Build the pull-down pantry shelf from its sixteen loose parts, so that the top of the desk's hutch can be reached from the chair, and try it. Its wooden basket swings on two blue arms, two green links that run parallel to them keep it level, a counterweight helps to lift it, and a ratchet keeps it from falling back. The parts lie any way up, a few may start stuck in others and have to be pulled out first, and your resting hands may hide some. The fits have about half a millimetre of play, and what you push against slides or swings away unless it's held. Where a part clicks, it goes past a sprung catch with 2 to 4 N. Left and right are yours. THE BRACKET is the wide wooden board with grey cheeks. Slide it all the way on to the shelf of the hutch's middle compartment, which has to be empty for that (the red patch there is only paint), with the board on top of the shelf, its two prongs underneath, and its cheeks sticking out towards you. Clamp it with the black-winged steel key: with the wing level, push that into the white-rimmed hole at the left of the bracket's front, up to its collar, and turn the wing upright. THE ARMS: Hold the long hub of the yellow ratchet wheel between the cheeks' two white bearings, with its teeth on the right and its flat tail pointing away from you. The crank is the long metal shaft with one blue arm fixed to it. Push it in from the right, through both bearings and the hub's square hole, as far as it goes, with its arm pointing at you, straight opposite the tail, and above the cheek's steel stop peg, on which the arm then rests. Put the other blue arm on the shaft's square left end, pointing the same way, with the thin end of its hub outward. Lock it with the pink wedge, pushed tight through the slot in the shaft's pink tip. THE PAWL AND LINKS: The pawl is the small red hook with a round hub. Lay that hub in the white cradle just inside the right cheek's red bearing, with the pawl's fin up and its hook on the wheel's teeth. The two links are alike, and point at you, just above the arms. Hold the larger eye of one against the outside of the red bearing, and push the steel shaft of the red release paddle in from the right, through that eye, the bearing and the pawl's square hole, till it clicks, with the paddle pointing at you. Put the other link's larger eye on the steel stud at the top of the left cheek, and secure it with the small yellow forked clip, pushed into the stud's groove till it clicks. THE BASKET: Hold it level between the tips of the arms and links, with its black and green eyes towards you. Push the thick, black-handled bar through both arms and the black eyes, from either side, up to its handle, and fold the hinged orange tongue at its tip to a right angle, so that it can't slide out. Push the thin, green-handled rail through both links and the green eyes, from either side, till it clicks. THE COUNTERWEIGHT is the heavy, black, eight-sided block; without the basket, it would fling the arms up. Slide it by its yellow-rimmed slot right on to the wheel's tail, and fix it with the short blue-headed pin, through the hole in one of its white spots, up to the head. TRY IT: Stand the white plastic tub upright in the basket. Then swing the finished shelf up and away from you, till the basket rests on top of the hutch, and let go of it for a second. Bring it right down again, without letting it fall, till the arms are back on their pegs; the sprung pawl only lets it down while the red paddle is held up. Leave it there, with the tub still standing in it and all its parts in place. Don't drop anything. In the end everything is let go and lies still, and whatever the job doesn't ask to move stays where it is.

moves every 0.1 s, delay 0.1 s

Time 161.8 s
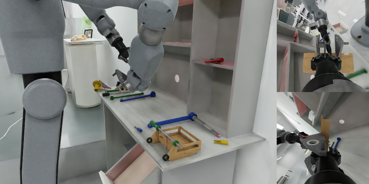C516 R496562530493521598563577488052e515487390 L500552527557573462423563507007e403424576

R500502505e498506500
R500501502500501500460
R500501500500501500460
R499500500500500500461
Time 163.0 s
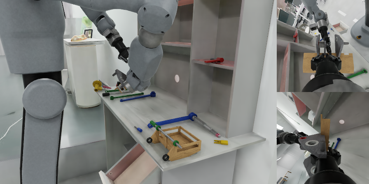C516 R496562531494521598563577488041e515488391 L500553527557573462423563507008e403424576

L500500500500500500509
R500498500
R500497500 L499502501
R500497500 L499502501
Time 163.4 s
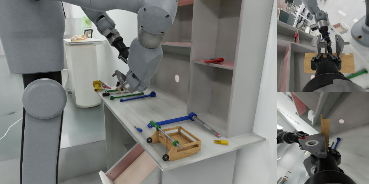C516 R496563531494521598563577487041e515488391 L500552527557573462423564507018e400423576

R500498500
R500498501
R500497501
R500497500
R500497500
R500497501
R500497501
R501497501
R501497501
R501497501
R501497501
R501497501
R501497501
R501497501 L493491504
R501497501 L486481509
R500498501 L482476510500500501500
R500498500 L481476509501501502500
R500477497504505500490 L477474510501500506500
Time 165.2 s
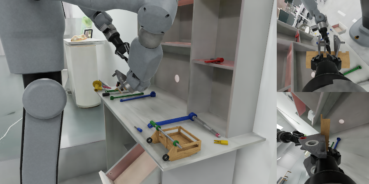C516 R496563531494521598563577487041e514488390 L494545531556574463422562508018e392420575

R499456495509511500490 L473471512502499510500e467477485
R496450494510514502490e491513471 L472466516504496512500e467472478
R492455492510514505490e487523471 L472462518506493512500
R498463492509515508490 L484477511504496506500
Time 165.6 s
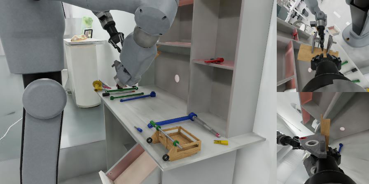C516 R497545528513508599559579485041e512491383 L481531538543585470412547505018e379410568

R504467494508515509490 L496493502
R510471497507514510490e484528486 L497502498
R513475498506514510490e481533486 L499500498
R518477497506515511490
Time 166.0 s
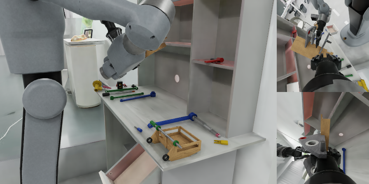C516 R502533527534503594544588481041e506502377 L480530539543586471411546505018e376406564

R516476499506514512490
R513477500505513512490e468547495
R512478499505513513490e463550500
R511479497505513514490
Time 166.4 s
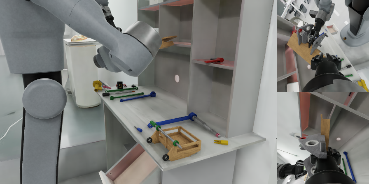C516 R510525526552505585525595479041e496517376 L480530539543586471411546505018e376406564

R509478498504513514490
R507478498504513514490e460544523
R506477498505512514490e458542529
R505481498504511515490
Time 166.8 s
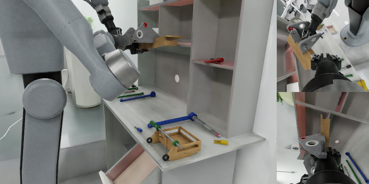C516 R514518525565512575505598480041e484532383 L480530539543586471411546505018e376406564

R505481498504511514490
R501485500503506508490e471521528
R501489501502505508490e473517526
R504494498502507510490
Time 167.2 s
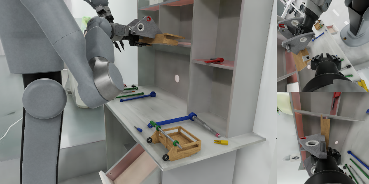C516 R517513524572523566484597484041e472542396 L480529539543586471411546505018e376406564

R503490500503505507490
R504497502501503503490e475511516
R505499502e468513513
R503505502
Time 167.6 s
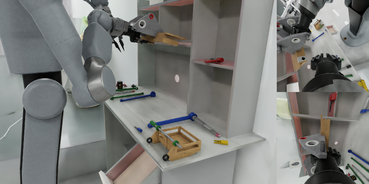C516 R519511524574526563477597487041e465545404 L480529539543586471411546505018e376406564

R504504501501501500490
R504502502e482506505
R503504502e480506506
R501503501
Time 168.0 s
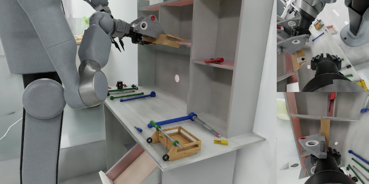C516 R521512525574525562477597488041e459547405 L480529539543586471411546505018e376406564

hold
R498499501
R498499501
R498499501
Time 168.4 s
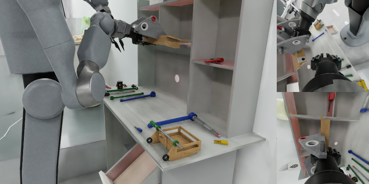C516 R522512525574525562477597488041e457548406 L480529539543586471411546505018e376406564

hold
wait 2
R504504501502501497490
R510508502503501495490
R507513500
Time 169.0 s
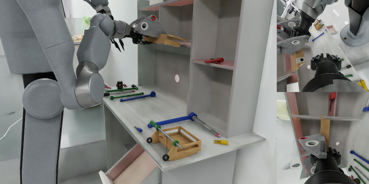C516 R523511526575521562481598491041e456548405 L480529539543586471411546505018e376406564

R507511501500501497490e489503495
R508506502502500495490e487504495
R508511502501500496490
R506508500
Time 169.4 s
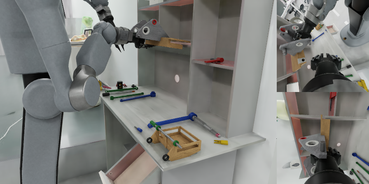C516 R526515527577514563487599494041e453549402 L480529539543586471411546505018e376406564

R505506500500501499490
R506504501501500498490
R506506501501500497490
R506507500501501497490
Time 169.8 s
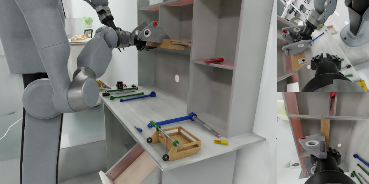C516 R527516527577511563490599495041e452550401 L480529539543586471411546505018e376406564

R506507501501501498490e493502498
R505506500
R503503499
hold
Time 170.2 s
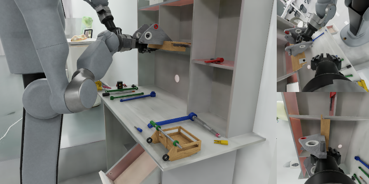C516 R529518528578508562493600496041e450550401 L480529539543586471411546505018e376406564

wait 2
R503502501501500498490
R505503502
R506507501500500498490
R504503500
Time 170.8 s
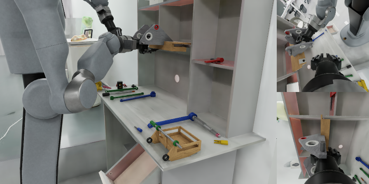C516 R530518528578505563495600498041e450550400 L480529539543586471411546505018e376406564

R504503501500500498490
R505503502
R506505502500500498490
R504503501
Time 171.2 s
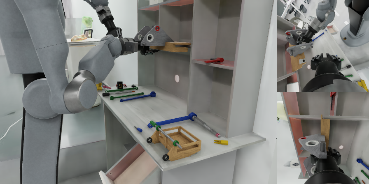C516 R532519529578503563498600498041e450550400 L480529539543586471411546505018e376406564

R504502502500500499490
R505501502501500499490
R506502503501500498490
R506502503
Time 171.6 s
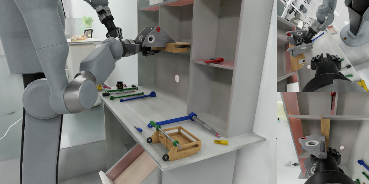C516 R533520529578501563500600499041e451550400 L480529539543586471411546505018e376406564

R507501503
R507500503
R505500502
R505500502
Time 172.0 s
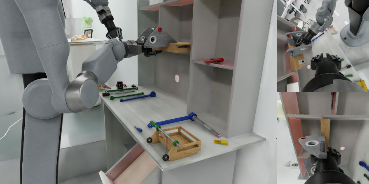C516 R535520530578500563501600499041e451550401 L480529539543586471411546505018e376406564

R506500502
R507500503
R504500502e509498500
R504500502e509497500
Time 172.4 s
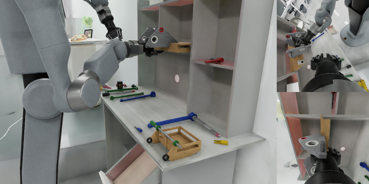C516 R537520531578500563501600499041e453549402 L480529539543586471411546505018e376406564

R506500502
R507500503
R505500502
R504500502
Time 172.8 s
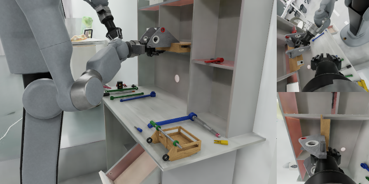C516 R539520532578500563501600499041e455549402 L480529539543586471411546505018e376406564

R506500502
R507500503
R505500502
R505500502e509497500
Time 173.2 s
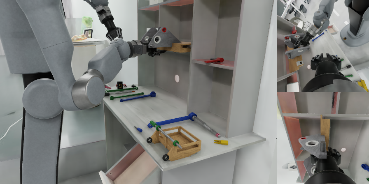C516 R540520533578500563501600499041e456548403 L480529539543586471411546505018e376406564

R506500502e510497500
R506500503
R504500502
R504500502
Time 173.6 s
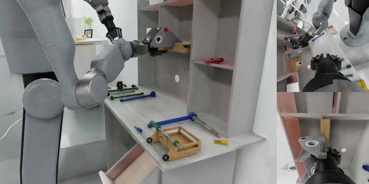C516 R542520533578500563501600499041e458548404 L480529539543586471411546505018e376406564

R506500502
R507500503
R505500502
R505500502
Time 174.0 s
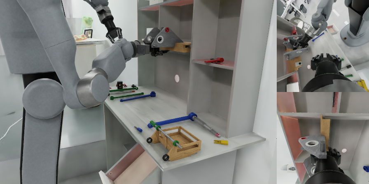C516 R544520534578500563501600499041e459547404 L480529539543586471411546505018e376406564

R506500502
R507500503e510496501
R505500502e510496500
R504500502
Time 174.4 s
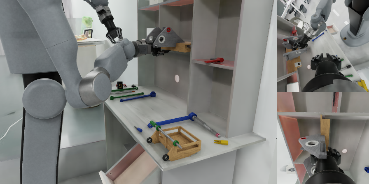C516 R546520535578500563500600499041e461547405 L480529539543586471411546505018e376406564

R504500502
R505500502
R505500502
R504500501
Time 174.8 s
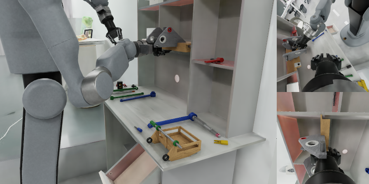C516 R547520536578500563501600499041e462546405 L480529539543586471411546505018e376406564

R502500501
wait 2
R503500501
R504500502
R500500500
hold
R500500499
hold
R500500500500500500514
R500500500500500500510
R500500500500500500508
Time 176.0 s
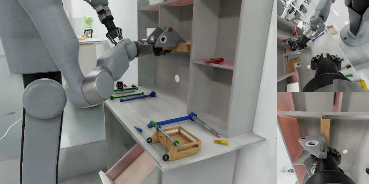C516 R548520536578499563501600500045e463546406 L480529539543586471411546505018e376406564

R500503499
R500504499
R500504500
R500504500
R500504499
R500504499
R500504499
R500504500
R500504500
R500503499
R500504499
R500503500
R500503500
R500504500
R500504500
R500503499
R500503500
R500503500
R500504500
R500504500
R500503500
R500503500
R500504500
R500504500
R500503500
R500503500
R500504500
R500504500
R500503500
R494504495 L501509512504496504529
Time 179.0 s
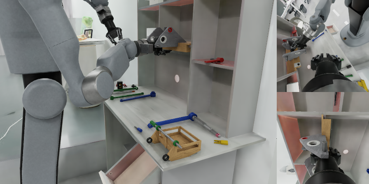C516 R548519536578499563501600500050e462546405 L480529539543586471411546505018e378405564

R488504490 L503519524508493507529
R488503491 L503517523508494506520
R487503492 L504517523508494506505
R486504490 L505520527509493507500
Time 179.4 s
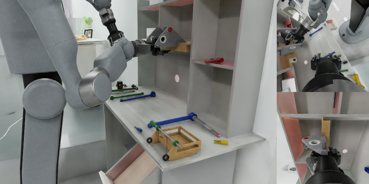C516 R544519532578499562501600500050e461547402 L480536548537592485407537501046e387403562

R487504492 L504517524508494507500
R487504492 L504517524508494506500
R486505490 L505520528510494507500e532505499
R487506491e483505493 L504519525508495506500e530507500
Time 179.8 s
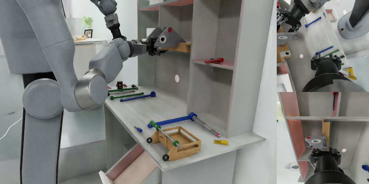C516 R539519528578499562502600500050e458548399 L481545559527596500404527496046e400403561

R492505496e485505498 L506518524508495505500
R498505498 L506520529510494506500
R500504499 L507520527509495506500
R500505500 L507520528509496506500
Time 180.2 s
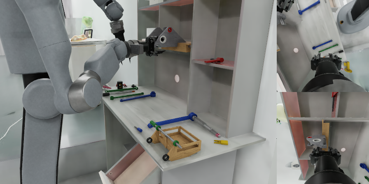C516 R537519527578499563502600500050e455549397 L482552568520597512402521492046e412406559

R499505500 L507521530510496506500
R500504500 L507521529510496506500
R500505500 L507521529510496506500e531521499
R500505500 L507521530509496505500e529524499
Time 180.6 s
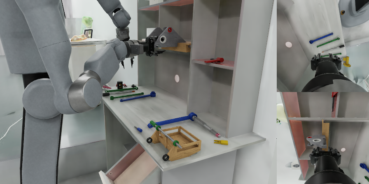C516 R537519527578499563502600500050e455549397 L484560580509596526401513489046e426412557

R500504500 L508521530509497504500
R500505500 L505512519506498503500
R500505500 L504513519505498503500
R500504500 L506517526508498503500
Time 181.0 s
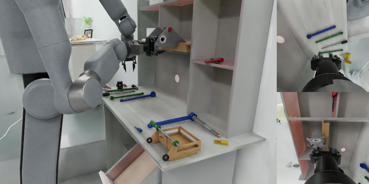C516 R537519527578499563502600500050e455549397 L486567589503593536401508486046e437420556

R500504500 L506522530509498504500
R500505500 L505512519505498503500
R500505500 L506511521505498502500
R500504500 L507516527507499502500
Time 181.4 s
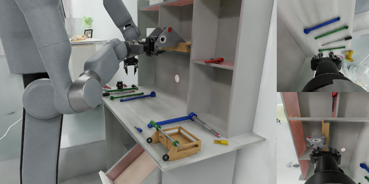C516 R537519527578499563502600500050e455549397 L488574598497590544401505484046e445429554

R500504500 L504523530508499504500
R500505500 L504512519505499502500
R500505500e495501501 L507511519505499501500
R500504500 L507515525506499501500
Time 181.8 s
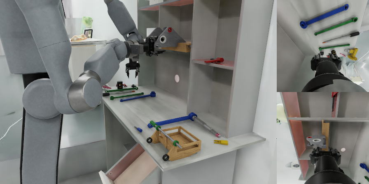C516 R537519527578499563502600500050e455549398 L490581608493585552402502482046e452440552

R500505500 L505519525505499502500
R500505500 L504512520504499502500
R499505500 L506509516503500500500
R499505500 L504510513502500500500
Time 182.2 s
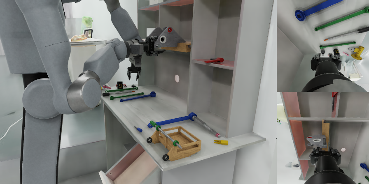C516 R537519527578499563502600500050e454549398 L490587615490582556402501481046e455448552

R500506500 L501510512
R500505500 L501507510502500500500
R500505500 L501505508
R500505500 L501505506e498509505
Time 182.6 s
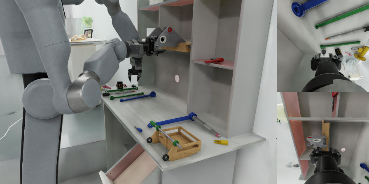C516 R537519527578499563502600500050e454549398 L491591619490581558402501481046e455453552

R500505500 L501504506e497509505
R500505500 L500505505501499500500
R500505500 L501505505
R500503500 L502504504
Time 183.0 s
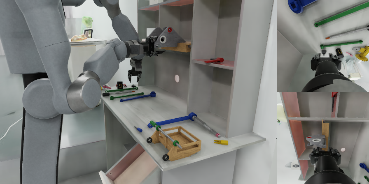C516 R537520527578499563501600500050e454549398 L490593621489580558402501481046e455456553

L502501503
hold
hold
hold
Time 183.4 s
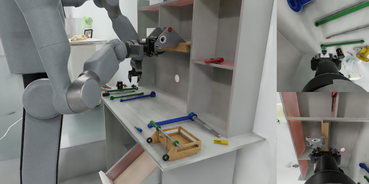C516 R537520527578499563501600500050e454549398 L491593622489580559402501481046e455458554

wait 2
L499506507
L499511512
L498509511
L500507509
L501507508
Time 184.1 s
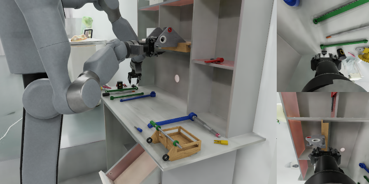C516 R537520527578500563501600500050e454549398 L490597626489580559402501481046e455462554

L499507508
L500504505
L501503505
L501505505
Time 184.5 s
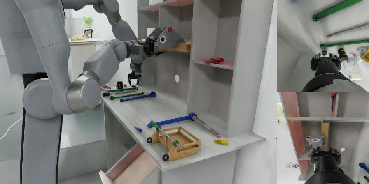C516 R537520527578500563501600500050e454549398 L490599628489580559402501481046e455465555

L500506505
L499505505
L500504504
L501502502500500500460
